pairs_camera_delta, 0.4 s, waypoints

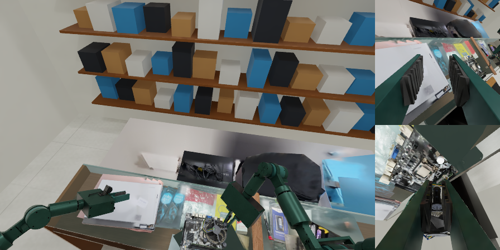R 169 414 754, -37 85 37, 57 52 -64, 11. L -274 306 773, 69 9 72, 71 5 -70, 30. Base. Camera 948, 0 -73 -69

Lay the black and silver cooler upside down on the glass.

R: position x=-20 y=-30 z=-21 rotation rx=+21.4 ry=-16.5 rz=+2.7 grip=-11 | L: position x=+40 y=+17 z=-25 rotation rx=-0.5 ry=+9.7 rz=+1.6 grip=-1
